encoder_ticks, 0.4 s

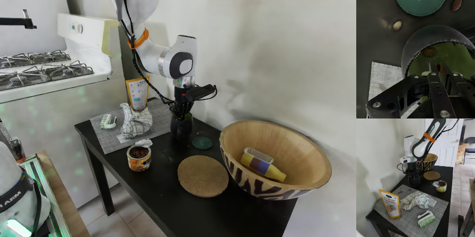R joints -18 27 20 -117 -14 143 -81, 595 17 80, 0 0 -100, -100 -2 0, 11. Camera 108 -441 503, 61 60 -53, 72 -69 4
1842,2361,2274,715,1888,3675,1125,11

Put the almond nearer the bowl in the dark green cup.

1836,2358,2277,711,1892,3674,1120,0
